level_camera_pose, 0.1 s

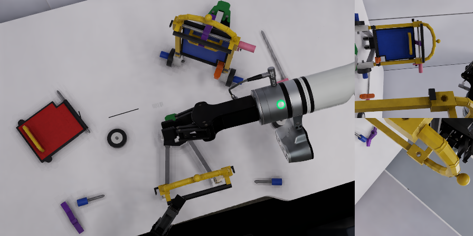R -10 674 162, -97 13 -23, 6 -75 -66, 19. L 1 774 55, 56 -3 83, 1 -100 -4, 9. Camera 978, 0 97 26, 100 0 0
R497669290403513477506425434019 L500694264556497583501400496009

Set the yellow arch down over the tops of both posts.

L500694264556498583502400497024
